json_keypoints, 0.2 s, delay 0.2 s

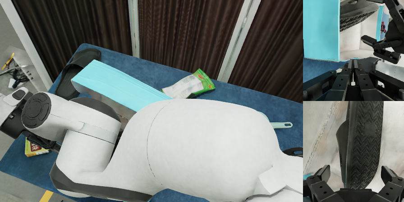R 349 265 119, 31 -8 -95, -90 -35 -27, 85. L 266 352 136, 2 -84 -54, 2 -54 84, 1. Camera 109 -9 859, 48 23 -84, 43 -90 0
{"right": {"points": [311.9, 273.9, 232.8, 396.6, 283.0, 133.4, 302.3, 246.7, 105.1]}, "left": {"points": [264.2, 453.2, 200.3, 266.3, 346.2, 145.0, 265.8, 357.6, 127.0]}}

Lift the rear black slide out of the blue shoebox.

{"right": {"points": [324.2, 279.7, 190.2, 408.0, 287.8, 89.9, 313.5, 251.2, 62.8]}, "left": {"points": [270.0, 453.7, 173.1, 272.3, 346.9, 117.4, 271.9, 357.7, 100.4]}}
